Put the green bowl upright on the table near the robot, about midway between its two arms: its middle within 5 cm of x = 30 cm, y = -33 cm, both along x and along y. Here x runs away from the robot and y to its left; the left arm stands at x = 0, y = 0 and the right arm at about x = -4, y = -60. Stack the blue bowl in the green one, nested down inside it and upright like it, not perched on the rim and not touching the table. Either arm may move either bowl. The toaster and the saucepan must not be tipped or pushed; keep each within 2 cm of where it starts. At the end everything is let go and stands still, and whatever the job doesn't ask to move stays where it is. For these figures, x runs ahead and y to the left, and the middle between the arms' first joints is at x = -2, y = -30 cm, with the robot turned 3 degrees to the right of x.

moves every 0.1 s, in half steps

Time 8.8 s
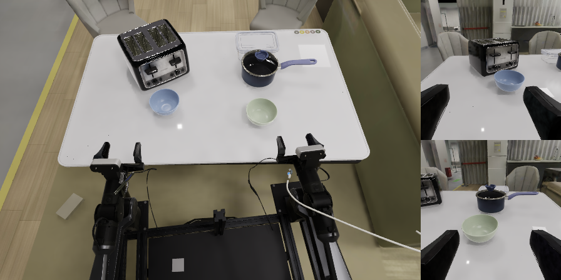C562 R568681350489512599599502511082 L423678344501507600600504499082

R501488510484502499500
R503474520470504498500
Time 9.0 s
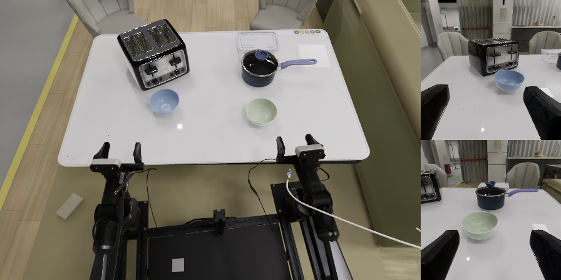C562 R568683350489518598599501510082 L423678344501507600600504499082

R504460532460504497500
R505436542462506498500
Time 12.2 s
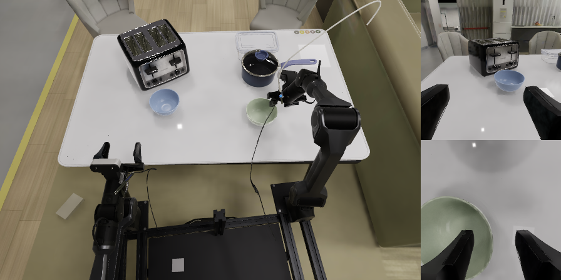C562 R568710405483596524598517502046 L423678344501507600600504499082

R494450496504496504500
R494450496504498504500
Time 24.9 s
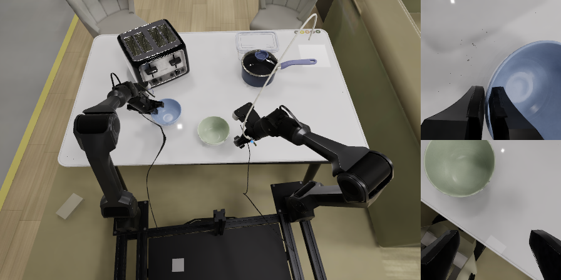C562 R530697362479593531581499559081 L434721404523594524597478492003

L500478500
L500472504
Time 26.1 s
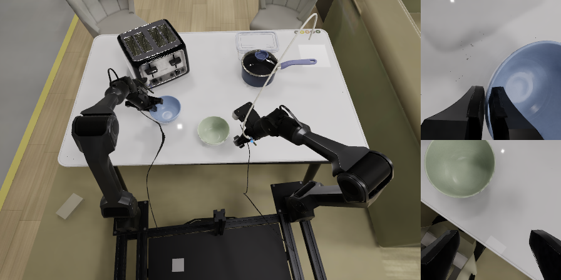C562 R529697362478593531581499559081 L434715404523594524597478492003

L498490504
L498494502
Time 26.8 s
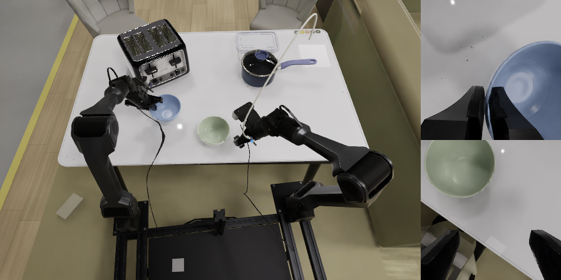C562 R529697362478593531581499559081 L435712404524594525597478491003

L563460480500520500498
L576460475498524500498
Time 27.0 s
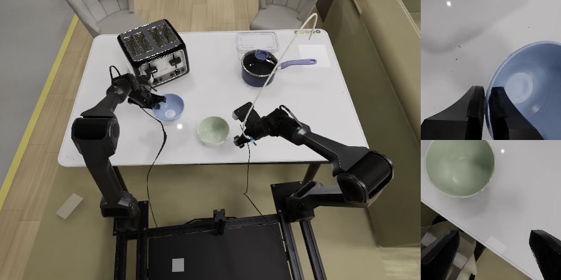C562 R529697362478593531581499559081 L440709402525594524596478485003

L572466475498522500498
L572472475500522500498
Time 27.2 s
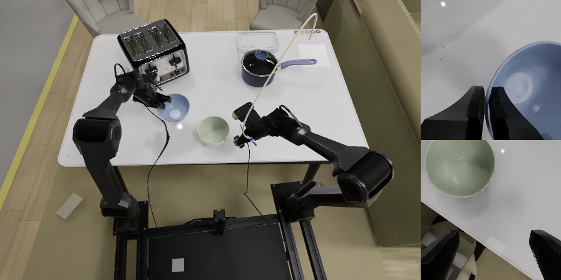C562 R529697362478593531581499559081 L445706401526594522596478480003

L576476473500522500498
L574480475500522500498
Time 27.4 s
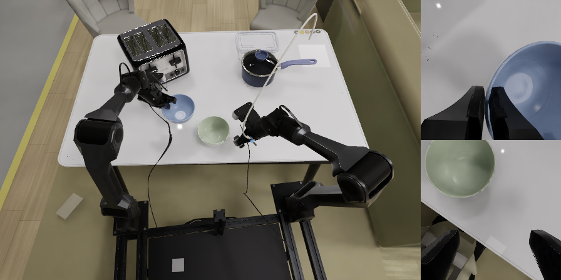C562 R529697362478593531581499559081 L452703398528594520594478473003

L578486473498522500498
L582490471498522500498
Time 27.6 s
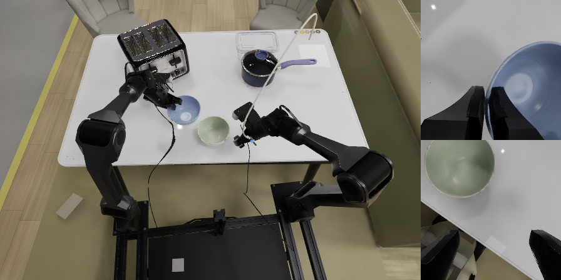C562 R529697362478593531581499559081 L458702396529594518592478467003

L578494473498520500498
L580496471500522500498
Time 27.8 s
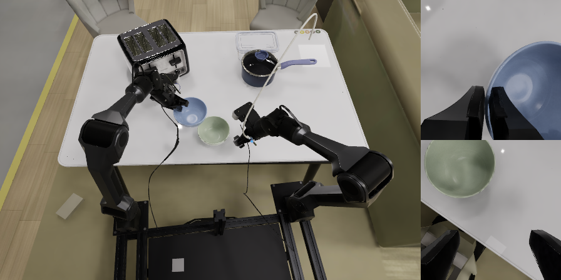C562 R529697362478593531581499559081 L465701394530594516590478462003

L578500473500522500498
L574502475500520500498
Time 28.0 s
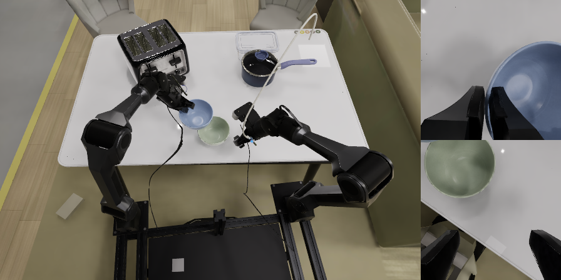C562 R529697362478593531581499559081 L471700392531594515587478456003

L551504481498514500498
L543508485498508500498
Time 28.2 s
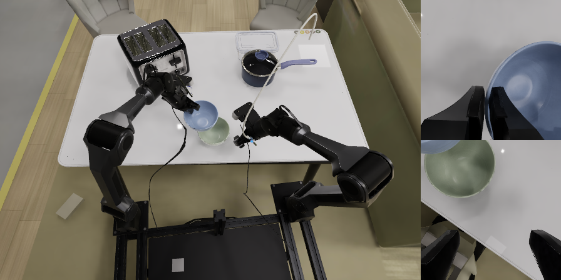C562 R529697362478593531581499559081 L476699391532594514585478453003

L539510486498506500498
L539512488
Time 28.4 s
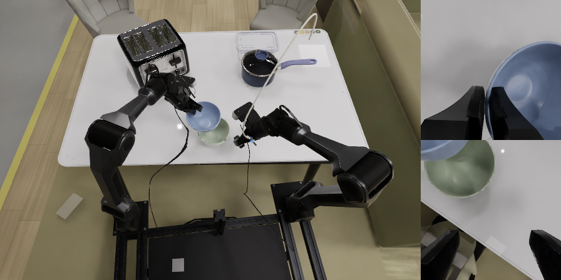C562 R529697362478593531581499559081 L478699389532594514585478451003

L535512490
L528512494498504502498
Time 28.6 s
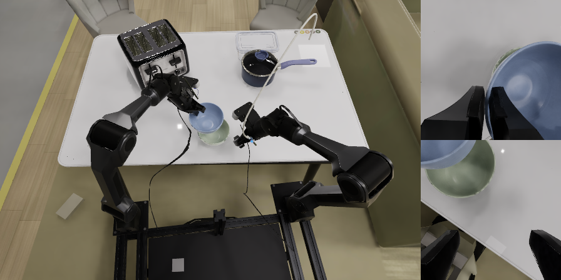C562 R529697362478593531581499559081 L481700388532594513584478451003

L526512496
L524512496
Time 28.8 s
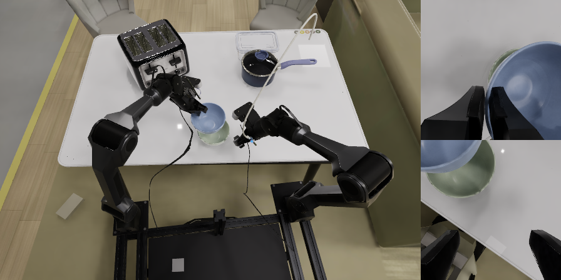C562 R529697362478593531581499559081 L483700388532594513584478450003

L522512493
L520512493498502500498
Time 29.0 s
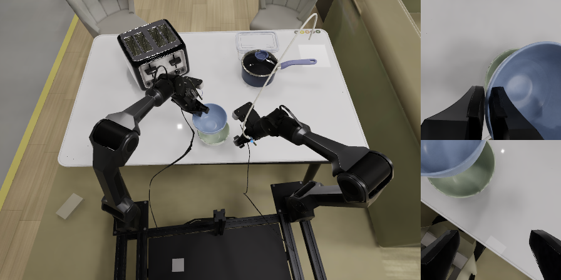C562 R529697362478593531581499559081 L484700388532594513584478450003

L518512495
L512510499
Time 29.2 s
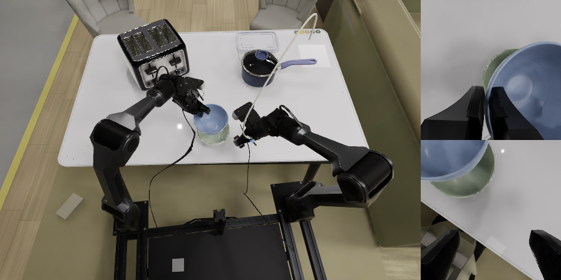C562 R529697362478593531581499559081 L485700387532594512584478450003

L510510501
L508510501
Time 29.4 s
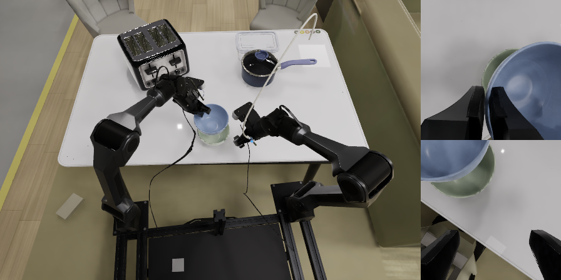C562 R529697362478593531581499559081 L485700387532594512584478450003

L506510500
L506510500
L506510500
L506508500
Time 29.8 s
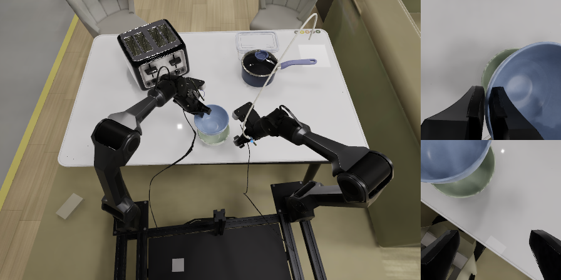C562 R529697362478593531581499559081 L485701387532594512584478450003

L504506500
hold
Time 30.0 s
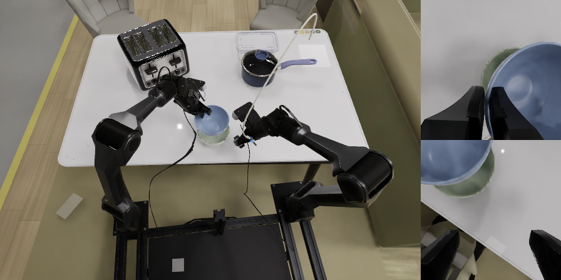C562 R529697362478593531581499559081 L486701387532594511583478449003

hold
hold
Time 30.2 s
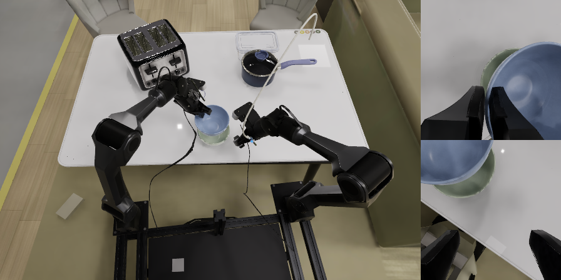C562 R529697362478593531581499559081 L486701387532594512583478449003

hold
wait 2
L502520500
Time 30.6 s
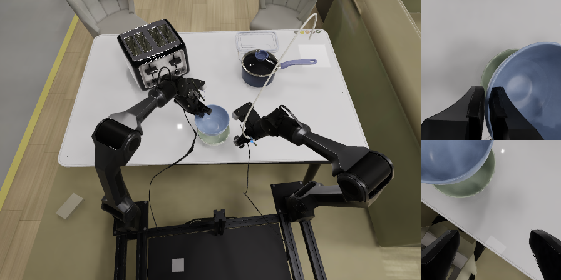C562 R529697362478593531581499559081 L486701388532594512584478449003

L502536502
L502546500
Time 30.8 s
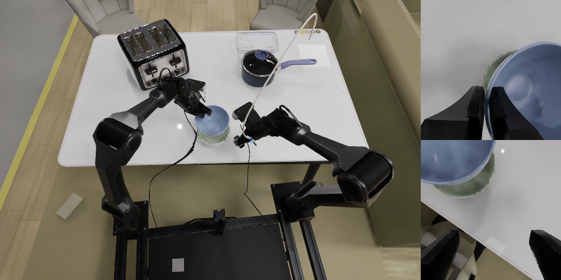C562 R529697362478593531581499559081 L486704388532594513584479450003

L502536498
L502528498
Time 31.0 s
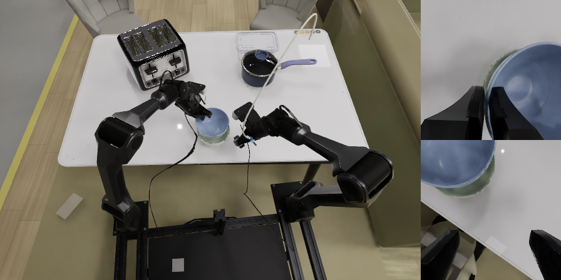C562 R529697362478593531581499559081 L486707388531594512584479450003

L502524498
L502524498
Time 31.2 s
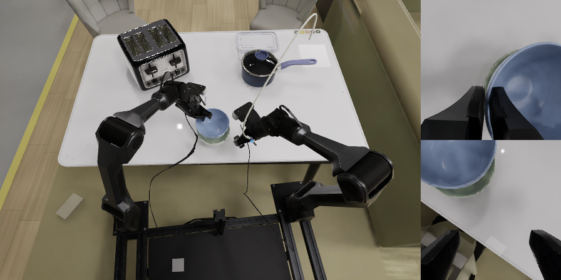C562 R529697362478593531581499559081 L486709388532594513584479450003

L500522496
L500520496
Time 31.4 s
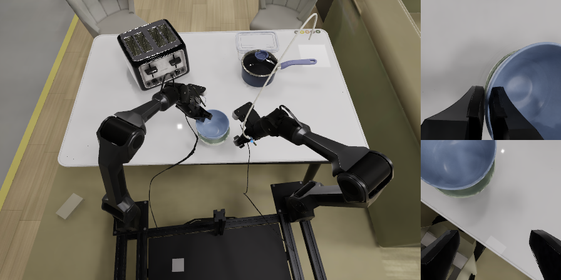C562 R529697362478593531581499559081 L486710388532594513584478450003

L500518496
L500520496
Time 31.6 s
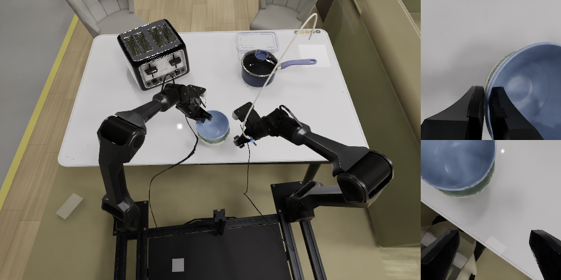C562 R529697362478593531581499559081 L486712388532594513584478450003

L500516496
L500510496
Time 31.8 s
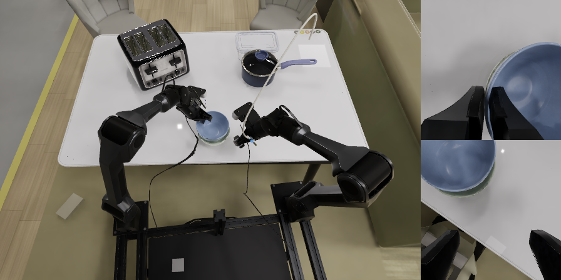C562 R529697362478593531581499559081 L486713388532594513584478450003

L500506496
L500504496
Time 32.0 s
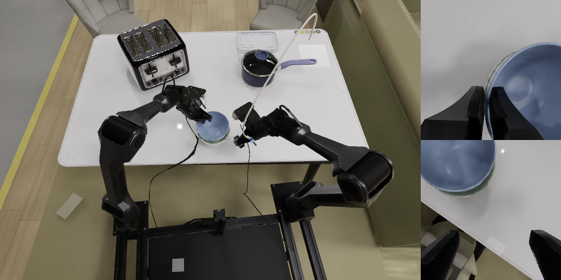C562 R529697362478593531581499559081 L486713388532594513584478450003

L500504496
L498504496
L498502496
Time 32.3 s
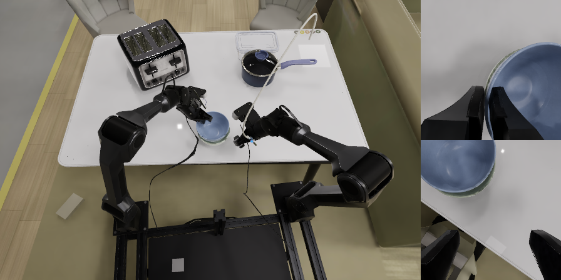C562 R529697362478593531581499559081 L486713388532594512584478450003

hold
hold
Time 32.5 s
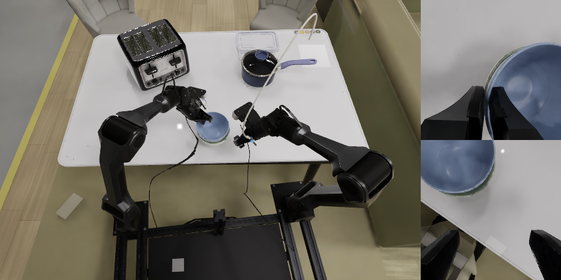C562 R529697362478593531581499559081 L486714388532594512584478450003

hold
hold
L500500500500502500532
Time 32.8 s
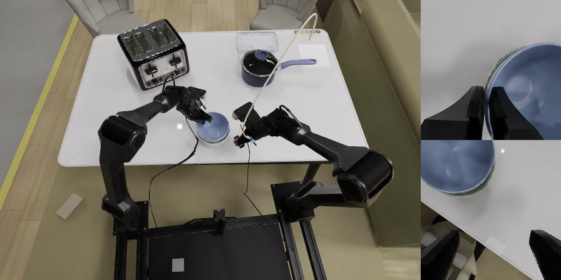C562 R529697362478593531581499559081 L486714387532594512583478449008

L500500500500502500532
L500500500500500500521
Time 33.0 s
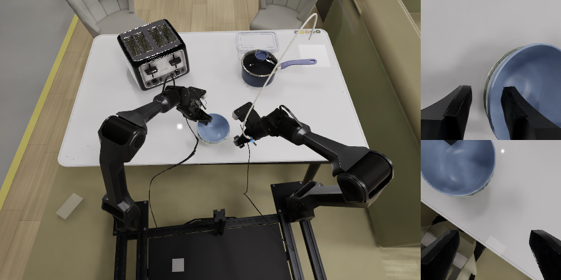C562 R529697362478593531581499559081 L486714387532594512583478449032

hold
hold
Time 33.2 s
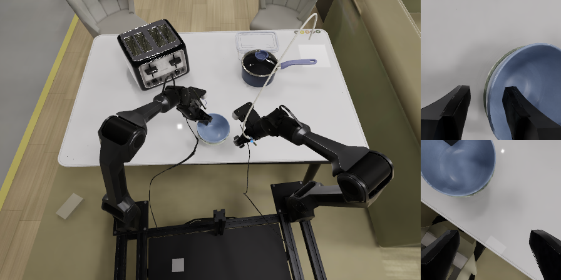C562 R529697362478593531581499559081 L486714387532594512583478449033

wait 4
L494474502
L490448505
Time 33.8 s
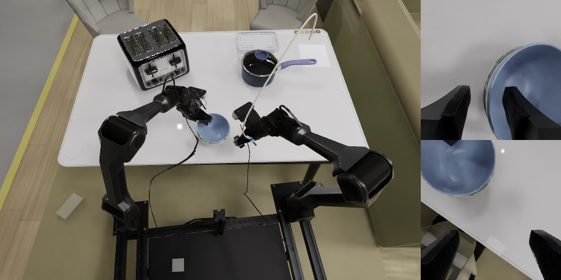C562 R529697362478593531581499559081 L487713387532594511583478449033

L486426505500500500522
L482414507502500500522
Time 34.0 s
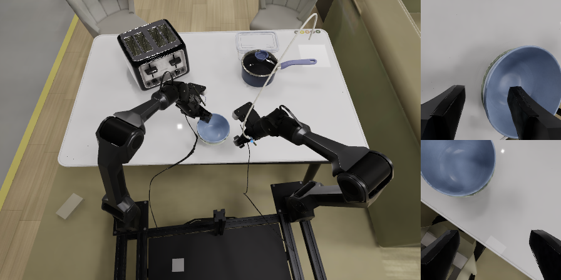C562 R529697362478593531581499559081 L486707388533594511583477449049

L476414504502500502537
L474416500500500502528
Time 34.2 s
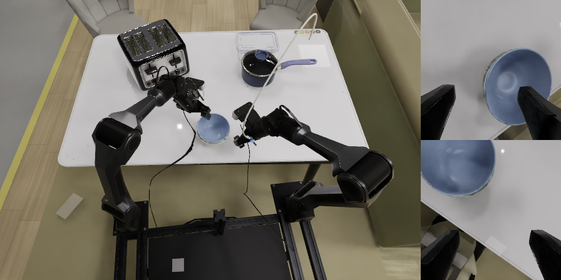C562 R529697362478593531581499559081 L485700388533594512583478448074

L480442499500500502514
L486468499
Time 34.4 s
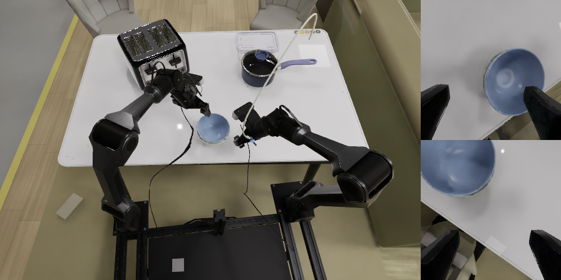C562 R529697362478593531581499559081 L484695388533594512582478448081

L492488501
L494494502
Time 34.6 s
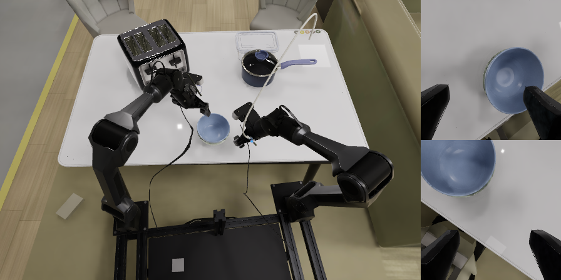C562 R529697362478593531581499559081 L484695388532594511582478448081

L494494504
L496496502
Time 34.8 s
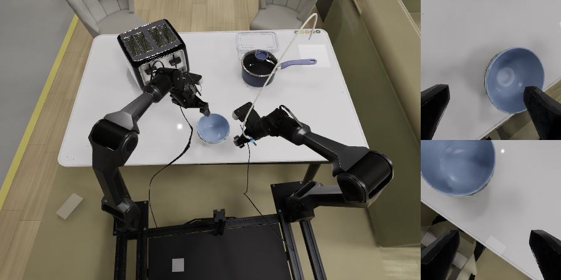C562 R529697362478593531581499559081 L483695388532594511583478448081

L498496502
hold
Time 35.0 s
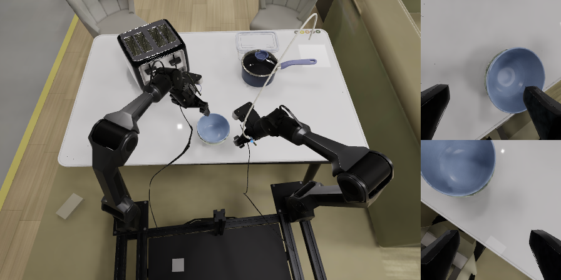C562 R529697362478593531581499559081 L483695388532594511583478448081

hold
hold
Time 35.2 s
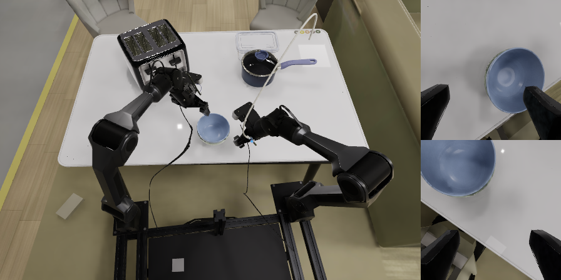C562 R529697362478593531581499559081 L483694388532594511583478448081

hold
hold
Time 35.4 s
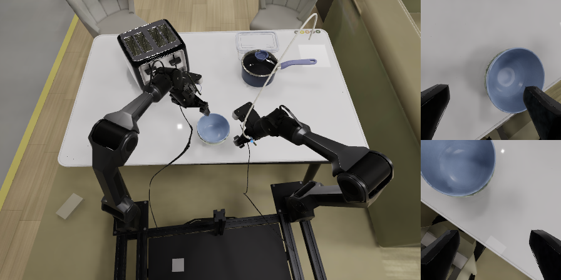C562 R529697362478593531581499559081 L483694388532594511583478448081

hold
hold
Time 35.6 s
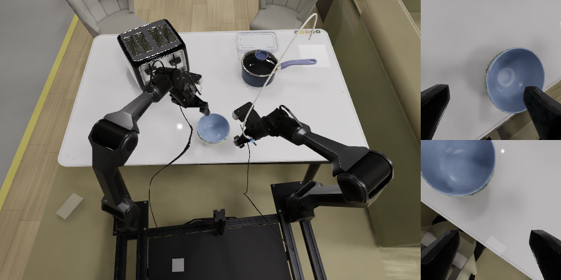C562 R529697362478593531581499559081 L483694388532594511583478448081

hold
hold
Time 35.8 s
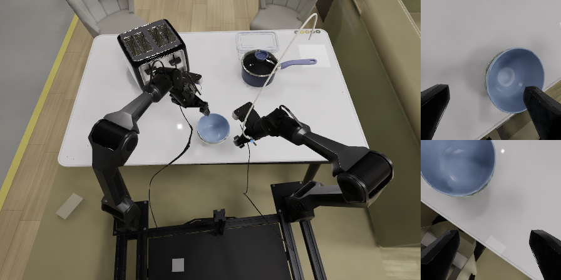C562 R529697362478593531581499559081 L483694388532594512583478448081

hold
hold
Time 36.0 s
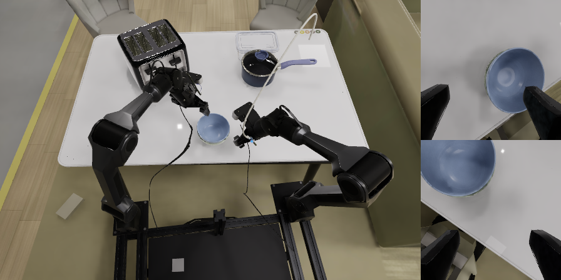C562 R529697362478593531581499559081 L483694388532594512583478448081

hold
hold
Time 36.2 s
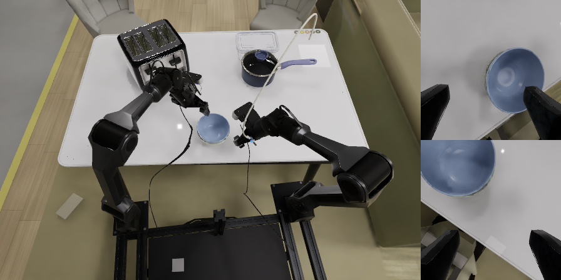C562 R529697362478593531581499559081 L483694388532594512583478448081

done
